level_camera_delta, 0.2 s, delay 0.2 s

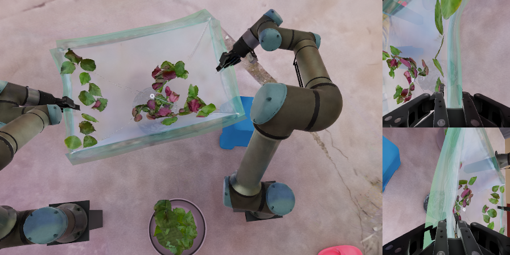R 213 1063 624, -58 75 -32, -69 -66 -29, 16. L -438 1139 437, 62 78 9, -77 62 -14, 26. Camera 1581, 7 95 30, 100 -8 0

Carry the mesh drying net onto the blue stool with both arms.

R499474500500500500484 L500474502501500500474
